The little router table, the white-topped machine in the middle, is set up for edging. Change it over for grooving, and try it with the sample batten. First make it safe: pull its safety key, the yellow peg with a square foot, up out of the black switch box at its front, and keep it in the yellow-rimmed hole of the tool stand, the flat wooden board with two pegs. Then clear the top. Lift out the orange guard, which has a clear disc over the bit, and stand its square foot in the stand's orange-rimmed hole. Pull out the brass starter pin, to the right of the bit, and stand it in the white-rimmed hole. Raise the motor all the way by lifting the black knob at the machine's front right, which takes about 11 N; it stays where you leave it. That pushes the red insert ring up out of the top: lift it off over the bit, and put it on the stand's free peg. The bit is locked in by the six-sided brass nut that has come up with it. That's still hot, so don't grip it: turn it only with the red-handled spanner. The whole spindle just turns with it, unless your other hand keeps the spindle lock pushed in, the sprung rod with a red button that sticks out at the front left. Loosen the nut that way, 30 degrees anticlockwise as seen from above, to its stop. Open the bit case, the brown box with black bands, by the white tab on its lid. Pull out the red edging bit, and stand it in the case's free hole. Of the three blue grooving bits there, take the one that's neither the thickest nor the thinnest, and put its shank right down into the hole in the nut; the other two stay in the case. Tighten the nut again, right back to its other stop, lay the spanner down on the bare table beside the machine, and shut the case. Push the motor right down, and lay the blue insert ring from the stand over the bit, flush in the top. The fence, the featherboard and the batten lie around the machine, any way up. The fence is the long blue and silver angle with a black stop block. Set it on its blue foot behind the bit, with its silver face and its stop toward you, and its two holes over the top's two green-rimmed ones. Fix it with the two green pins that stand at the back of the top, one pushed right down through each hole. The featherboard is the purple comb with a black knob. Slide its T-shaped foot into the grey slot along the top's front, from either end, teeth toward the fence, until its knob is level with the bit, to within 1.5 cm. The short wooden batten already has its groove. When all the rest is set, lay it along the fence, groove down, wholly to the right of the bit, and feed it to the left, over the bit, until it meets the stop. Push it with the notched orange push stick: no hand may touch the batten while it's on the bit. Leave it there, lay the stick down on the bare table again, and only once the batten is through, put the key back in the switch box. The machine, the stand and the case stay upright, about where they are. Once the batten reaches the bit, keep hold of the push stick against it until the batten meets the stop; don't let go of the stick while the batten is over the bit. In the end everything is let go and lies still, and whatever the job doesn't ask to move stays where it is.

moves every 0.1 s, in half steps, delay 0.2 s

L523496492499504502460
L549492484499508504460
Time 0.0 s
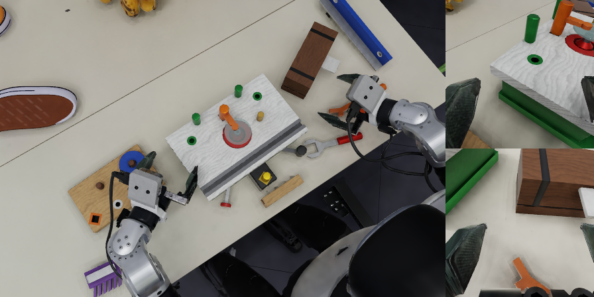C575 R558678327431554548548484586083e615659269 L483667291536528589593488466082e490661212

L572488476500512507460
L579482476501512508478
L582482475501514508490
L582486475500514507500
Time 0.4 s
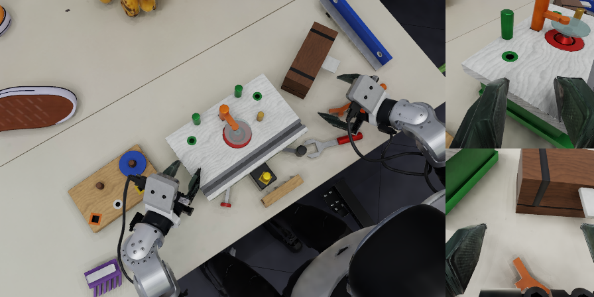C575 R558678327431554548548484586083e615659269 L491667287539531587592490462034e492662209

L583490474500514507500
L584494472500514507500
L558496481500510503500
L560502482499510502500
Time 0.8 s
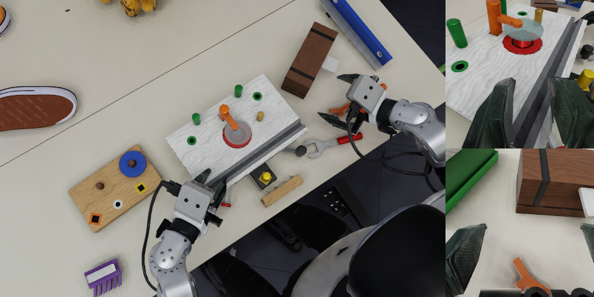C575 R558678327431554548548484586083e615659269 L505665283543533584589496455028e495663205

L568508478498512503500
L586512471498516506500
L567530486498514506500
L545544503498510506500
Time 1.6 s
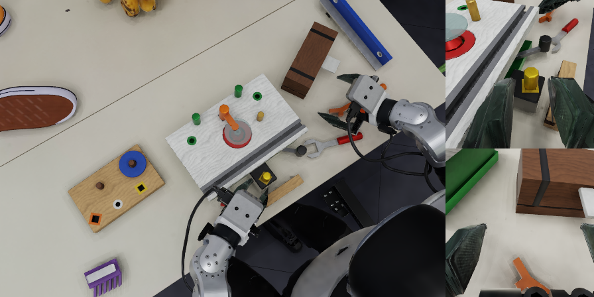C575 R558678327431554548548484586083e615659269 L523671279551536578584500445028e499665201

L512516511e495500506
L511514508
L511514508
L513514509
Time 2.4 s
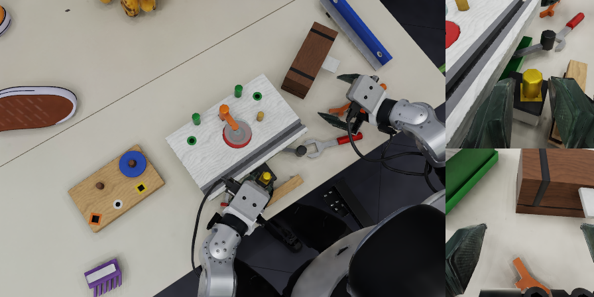C575 R558678327431554548548484586083e615659269 L526677284551537578584500445028e500667205

L506504502
L504502501
L504502501
L506500499
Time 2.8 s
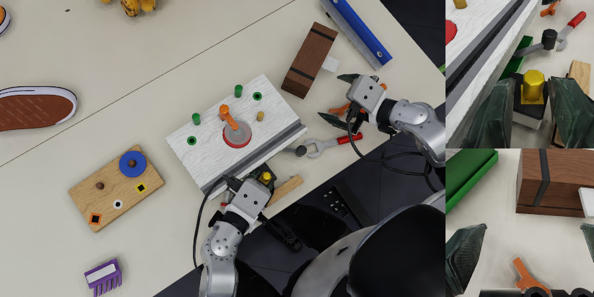C575 R558678327431554548548484586083e615659269 L526678285551537578584500445028e500667205

L506500499
L504500501
hold
hold
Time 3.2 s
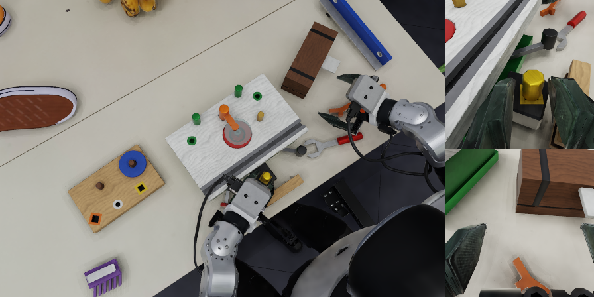C575 R558678327431554548548484586083e615659269 L527678285551537578584500445028e500667205

hold
hold
L500498500500500500473
L500498500500500500473
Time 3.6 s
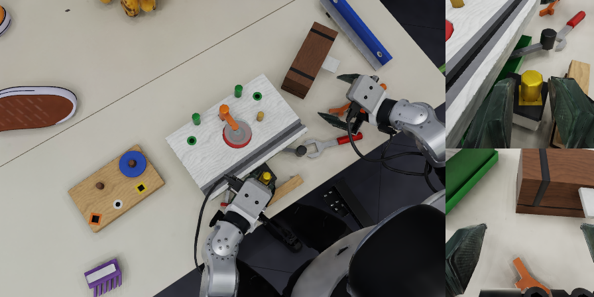C575 R558678327431554548548484586083e615659269 L527678285551537577583500445028e500667205

L500500500500500500486
L500500500500500500486
L500500500500500500486
hold
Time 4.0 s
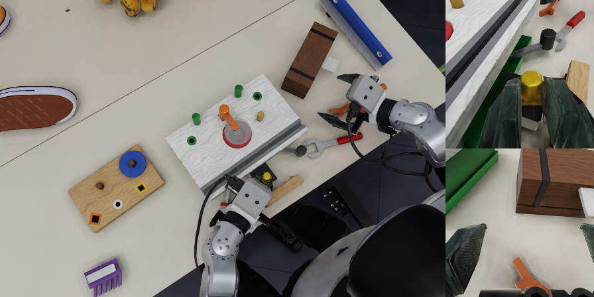C575 R558678327431554548548484586083e615659269 L527678285551537577583500445016e500667206

hold
L499492502
L500484503
L500474503
L499466502
L499454502
L499446502
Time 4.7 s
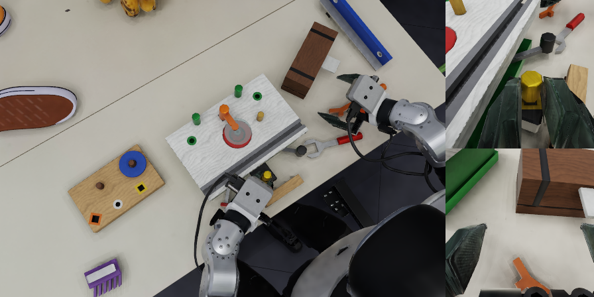C575 R558678327431554548548484586083e615659269 L527675285551538577583500445016e499667208

L495432496500484497490
L489420495500468497490
L464434491497458498490
L445466480490460500490
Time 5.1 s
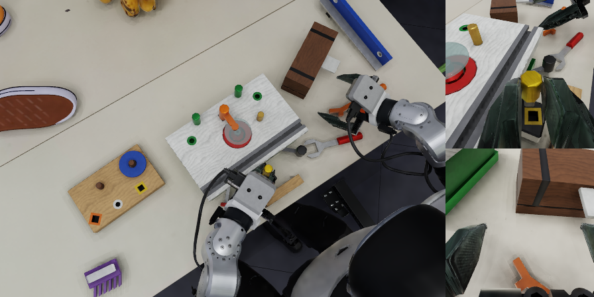C575 R558678327431554548548484586083e615659269 L526663287546535582587501450016e498667214

L428488480493460500490
L420496484496464499490
L433498491497472498490e474480451
L430500494497470498490e473478446
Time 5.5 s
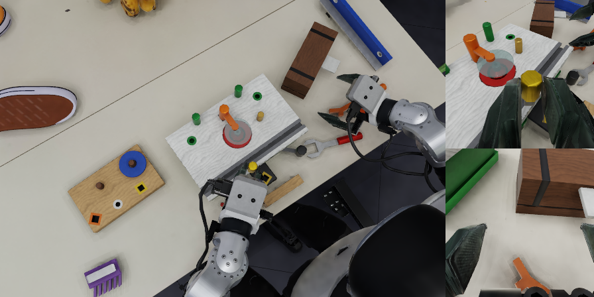C575 R558678327431554548548484586083e615659269 L516656285523536590597502474016e496666221

L426498496499468494490
L435498497500472493490
L422500495501468496490
L410506494500464500490e493484458
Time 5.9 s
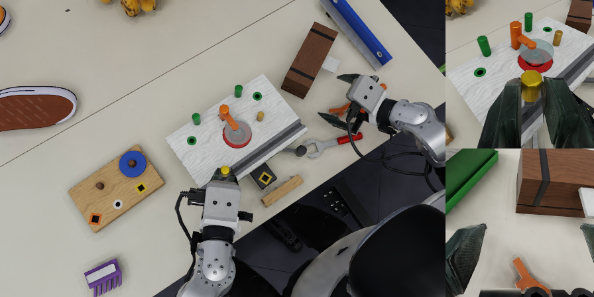C575 R558678327431554548548484586083e615659269 L503656284506537593600501493016e493663213

L417508495500466500490e492482457
L419512496500466500490
L422516498502464497490
L427518494498468499490
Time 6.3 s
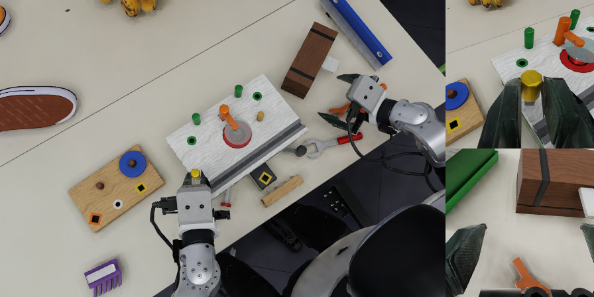C575 R558678327431554548548484586083e615659269 L491657283489537592599501512016e493662208

L429528493498466499490
L427538492498464499490
L434536492500468500490
L439538493499470502490
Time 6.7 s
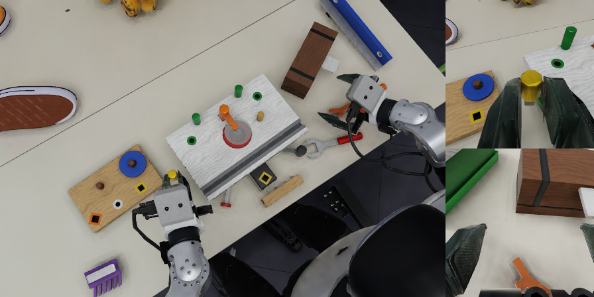C575 R558678327431554548548484586083e615659269 L480660283474537589596500529016e494663207

L445542495499470502490
L447544494499472502490
L460536493499478502490e509504494
L466528493499482502490
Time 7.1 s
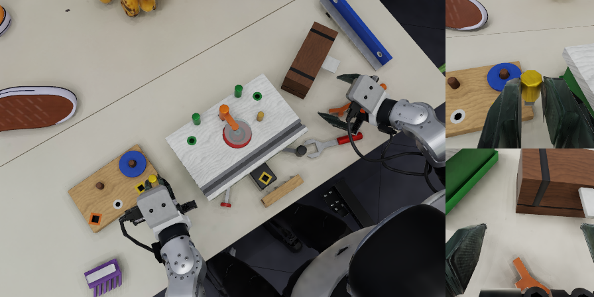C575 R558678327431554548548484586083e615659269 L470668282457538582588499547016e498666206

L472524494499486502490
L472522494499486502490
L479520495499488502490
L482516494499490502490
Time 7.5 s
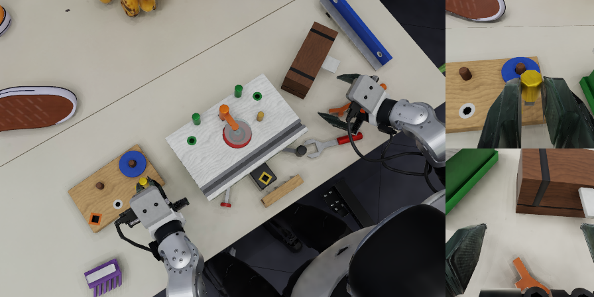C575 R558678327431554548548484586083e615659269 L466672282450537578584499554016e499667205

L482516494497490500490
L482516494497490500490
L482516494499490502490
L485506497500494503490
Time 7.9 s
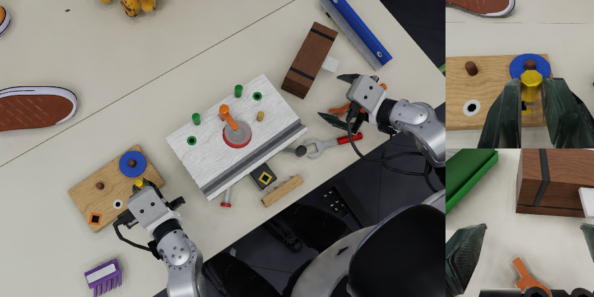C575 R558678327431554548548484586083e615659269 L463675281446538575581499558016e500667206

L490504497
L495502496
L495502496
L497502498
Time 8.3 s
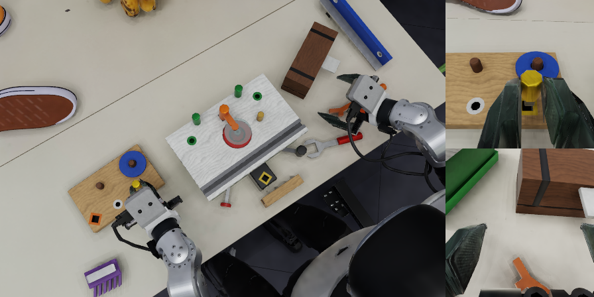C575 R558678327431554548548484586083e615659269 L462676281444538574579499561016e501668206

L497502498
L497502498
hold
hold
hold
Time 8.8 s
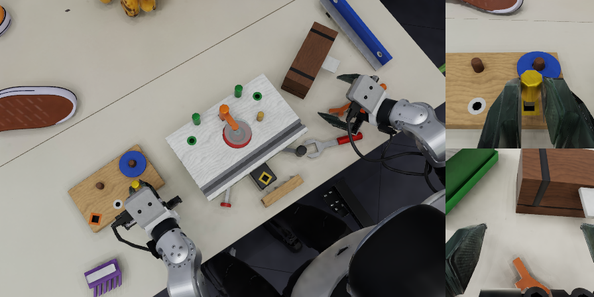C575 R558678327431554548548484586083e615659269 L461676281443538573579500561016e501668206

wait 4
L501502498
L505504496501500498490
L504508498
L504510501
L503510502
L503516502
L502514504
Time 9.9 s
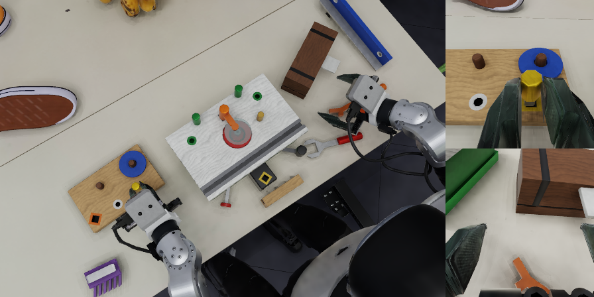C575 R558678327431554548548484586083e615659269 L461678280443538573579500561016e502668205

L502512504
L500514503
L502516501
L500512500
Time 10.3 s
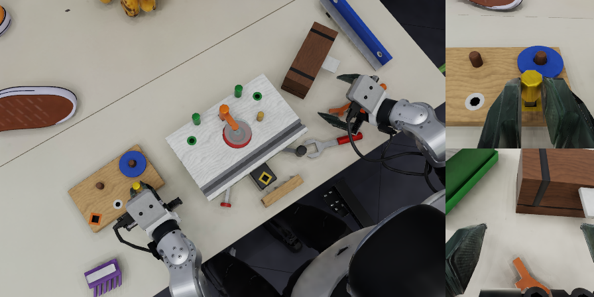C575 R558678327431554548548484586083e615659269 L461679281444537574579499561016e502668205

L500506500
hold
hold
L500508500
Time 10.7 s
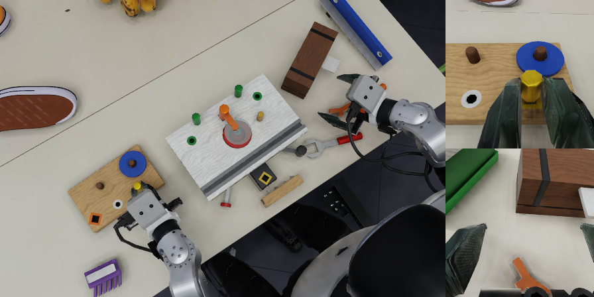C575 R558678327431554548548484586083e615659269 L461681281444537574580499561016e503668205

L500514500
L500512500
L500506500
hold
hold
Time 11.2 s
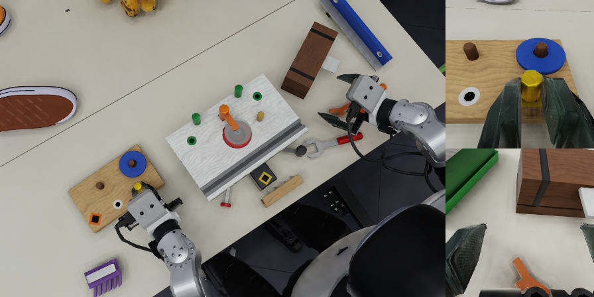C575 R558678327431554548548484586083e615659269 L461682281444537574579499561016e503669205

L501502498500500500514
L501502498500500500513
L502502501500500500510
L502500501
hold
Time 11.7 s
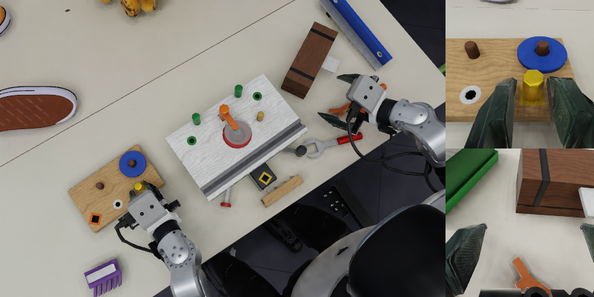C575 R558678327431554548548484586083e615659269 L461682280444538574579499561027e503669205

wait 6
L513482485
L525466469
L543440484498504499509
L555420513497508498509
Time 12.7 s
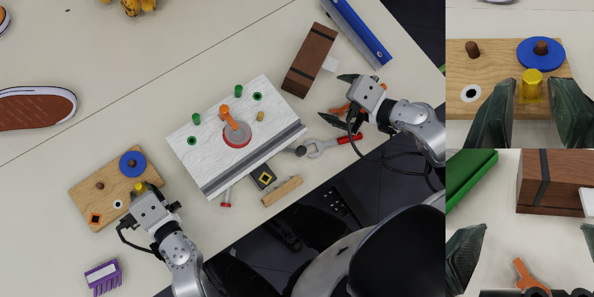C575 R558678327431554548548484586083e615659269 L463681279444537574579500561027e503669205

L561420552494512495505
L562436575489514492500
L555458574486514492500
L550478561483514493500
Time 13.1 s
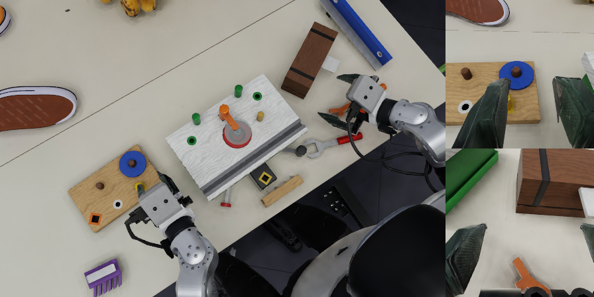C575 R558678327431554548548484586083e615659269 L471666284446536576581499558036e501668213

L545484554484512495500e483468571
L532490538488510496500e475470534
L543496539489510495500
L558494547491510491500
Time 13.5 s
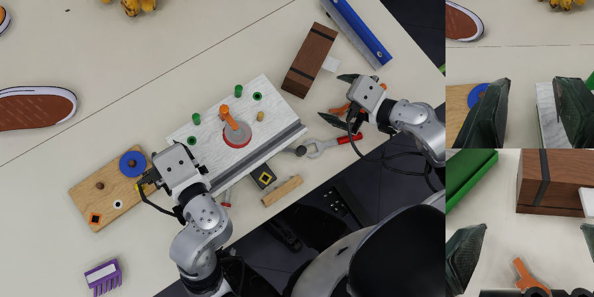C575 R558678327431554548548484586083e615659269 L478658295451541577585501553036e499665233

L567486558492514494500
L545496537492510497500e493474530
L549504531492508497500e496482522
L564506531492508497500
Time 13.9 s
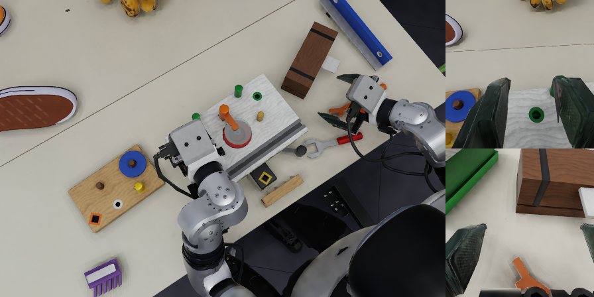C575 R558678327431554548548484586083e615659269 L486655303456545578587500549036e498661240

L579504540492512494500
L554504527492508497500
L540512524494502498500
L537516524497498498500
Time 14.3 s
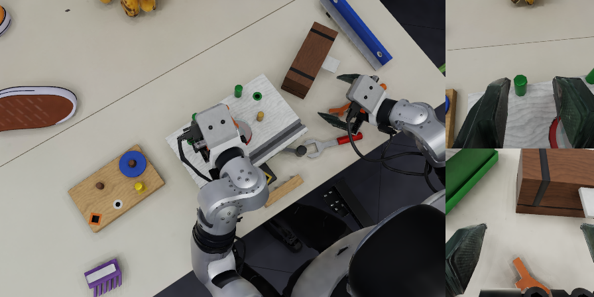C575 R558678327431554548548484586083e615659269 L496656308461549578589500545036e500659245

L534516525
L526512522497496500500
L520508517
L509508514499496502500
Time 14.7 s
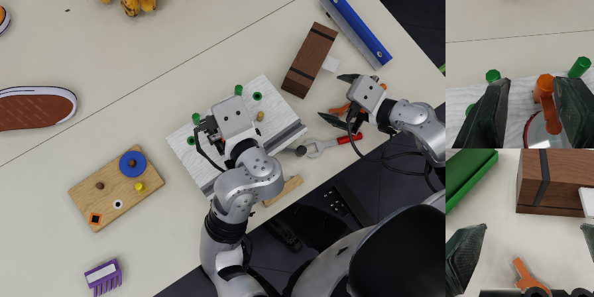C575 R558678327431554548548484586083e615659269 L502659312461552576589499546036e503659247

L502510511500492503500
L501510513500490503500
L502514511499492502500
L497516510499492502500
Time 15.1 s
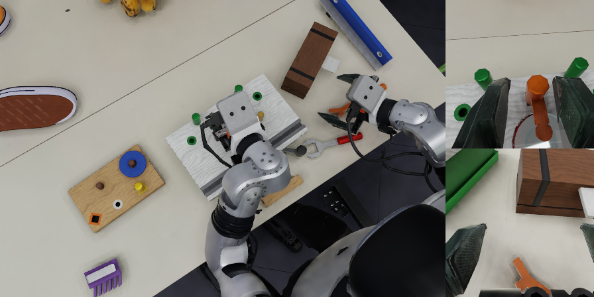C575 R558678327431554548548484586083e615659269 L503660314458552574587500549036e505659248

L499514509500492500500
L503508507
L504502505
L505500504
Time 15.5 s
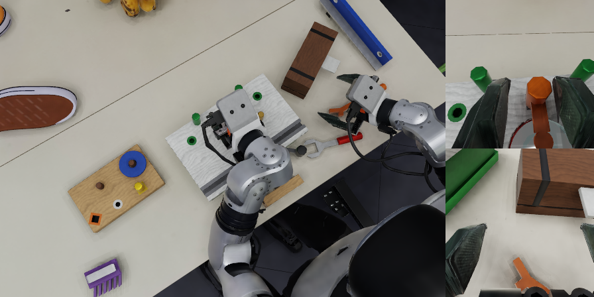C575 R558678327431554548548484586083e615659269 L502663315454552572584500554036e506659249

L505500504e512502504
L505500504
hold
hold
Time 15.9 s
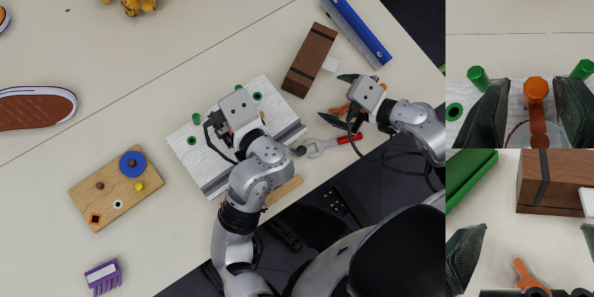C575 R558678327431554548548484586083e615659269 L503663315454552572584500554036e507660249

hold
hold
hold
L502498501
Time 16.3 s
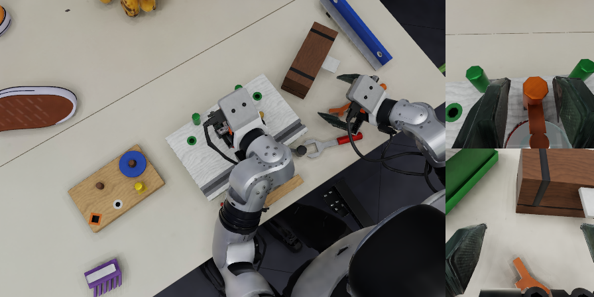C575 R558678327431554548548484586083e615659269 L503663315453552572584500554036e508660249

L506500502
L504500501500500500465
L503500502500500500465
L502500501500502500479
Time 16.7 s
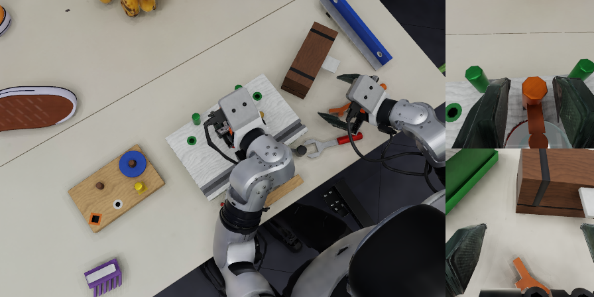C575 R558678327431554548548484586083e615659269 L503663315453552572584500554022e508660249

L502500501500500500483
L502500501500500500483
L502500501500500500483
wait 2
L502492501
L500484503
L500474503
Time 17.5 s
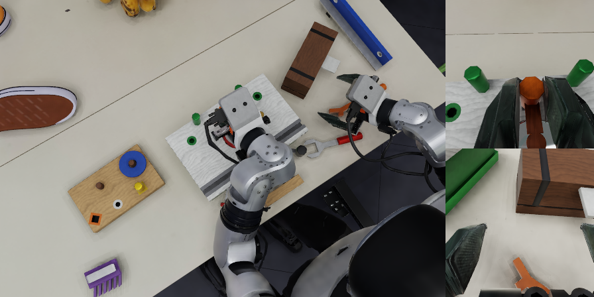C575 R558678327431554548548484586083e615659269 L503663316453552572584500555018e509660250

L500466503e516488519
L500458500501512498490e512484518
L500452500500520500490
L476470478503524502490
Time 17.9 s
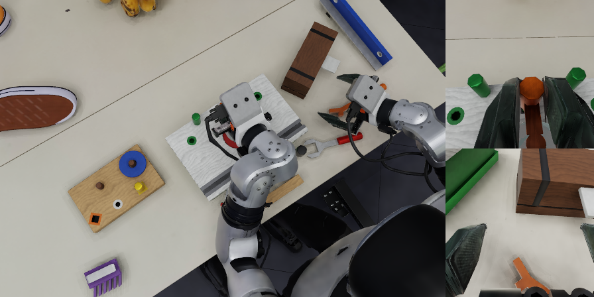C575 R558678327431554548548484586083e615659269 L504659316454552572584500554018e509658251

L482484474500516500490
L470498463506514502490e524520490
L488498476506510499490e536514501
L487500483502506501490
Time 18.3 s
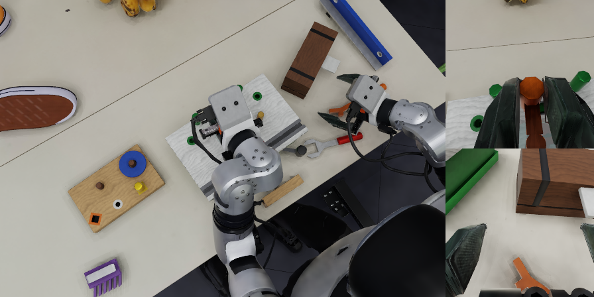C575 R558678327431554548548484586083e615659269 L500655313461551577589501545018e509658252

L481500492
L497500498
hold
hold
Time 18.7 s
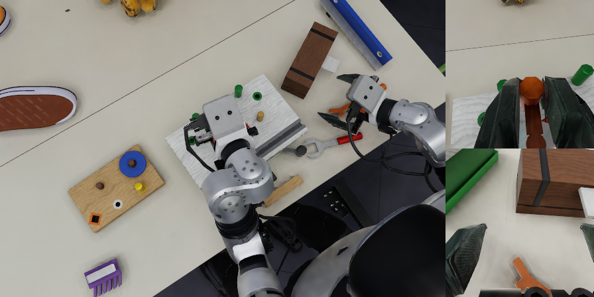C575 R558678327431554548548484586083e615659269 L499655311464550579591499542018e513659252

L485498477499508502490
L470498453499514502490
L473506436496520495490
L501506444498530486490
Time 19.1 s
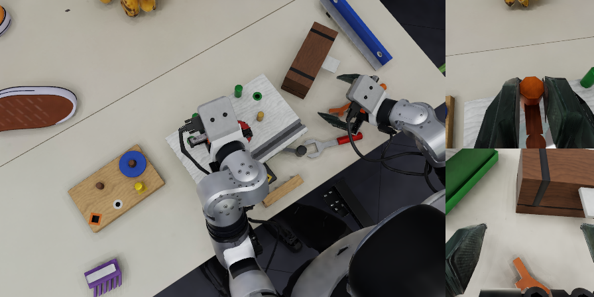C575 R558678327431554548548484586083e615659269 L493654308460549578590504544018e506659248

L465500435500522493490e417468393
L458500435502518494490
L468502442504522491490
L447496444506518495490
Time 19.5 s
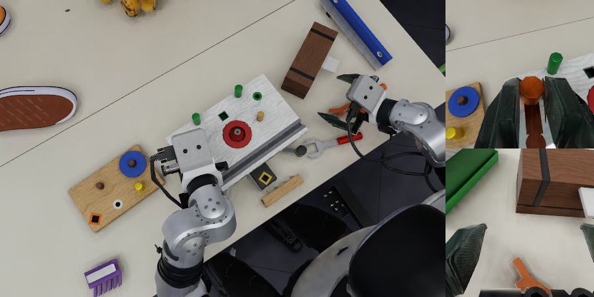C575 R558678327431554548548484586083e615659269 L487657295474553581596503528018e487655229

L434498445506516499490e493492421
L423502442504512501490e492480405
L415504446504510505490
L421500460510512503490
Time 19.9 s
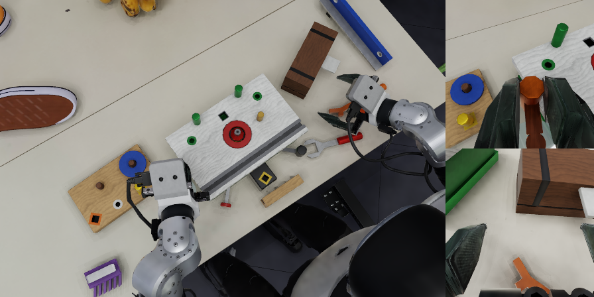C575 R558678327431554548548484586083e615659269 L482659286488554583599498516018e486655217

L418504460509514504490
L413504464508512506490
L413506467508514506490
L414512465506514505490
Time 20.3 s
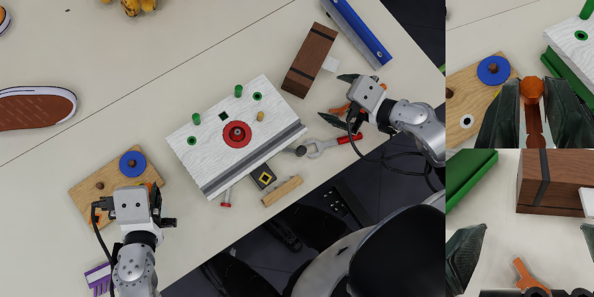C575 R558678327431554548548484586083e615659269 L470663278496554584600496507018e485649202

L438508473504508505490
L440512471501508506490
L440508474501510506490
L431510470501510506490
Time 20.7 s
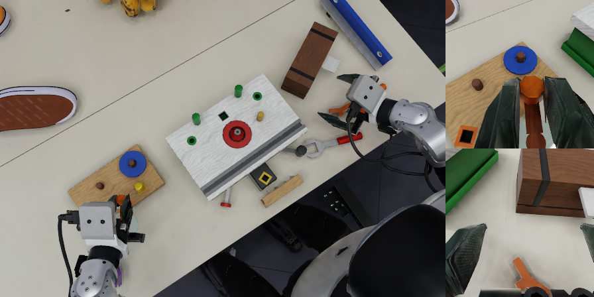C575 R558678327431554548548484586083e615659269 L459667273505551586600495497018e484645201

L442510471501508506490
L459506475
L468506479500502503490
L470502483502502501490
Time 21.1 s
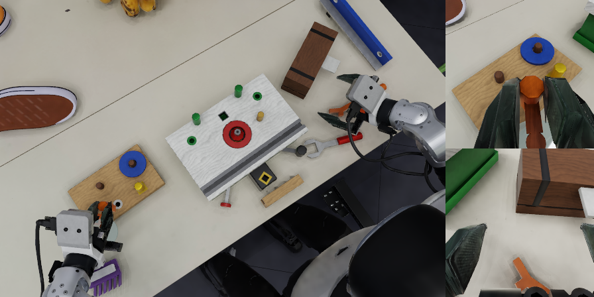C575 R558678327431554548548484586083e615659269 L450669270509551586600497491018e482644204

L469500485503502502490
L473502483500502503490
L477502484
L478500486500502503490
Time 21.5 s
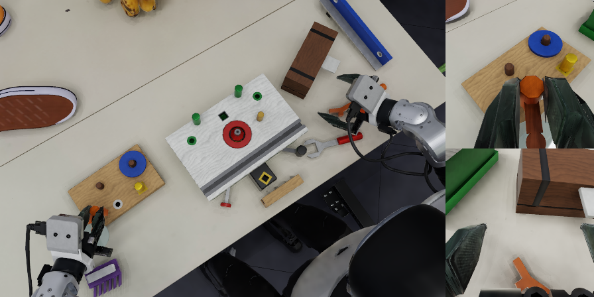C575 R558678327431554548548484586083e615659269 L446671268512551585599497488018e481644209

L478500486
L478500486502502501490
L485500487
L491502489
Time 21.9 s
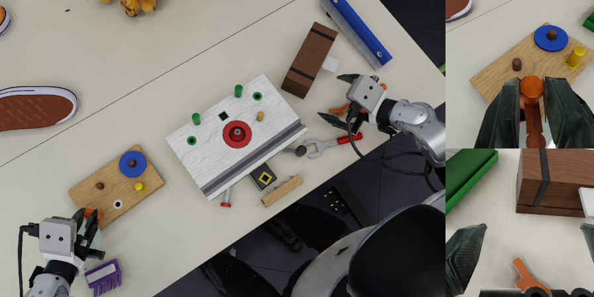C575 R558678327431554548548484586083e615659269 L443672267513551585599498486018e480643212

L495498489
L495494494
L495494494
L495494494
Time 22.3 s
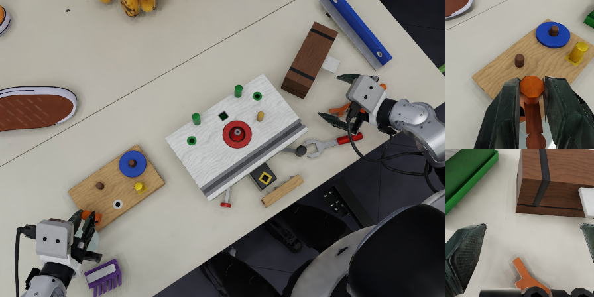C575 R558678327431554548548484586083e615659269 L443672267514551585599497485018e480642215

L495494496
L497494498
L497496498
hold
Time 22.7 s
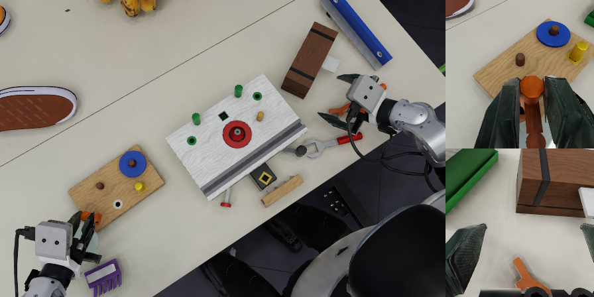C575 R558678327431554548548484586083e615659269 L442672266513551585599498486018e480642215

hold
hold
hold
hold
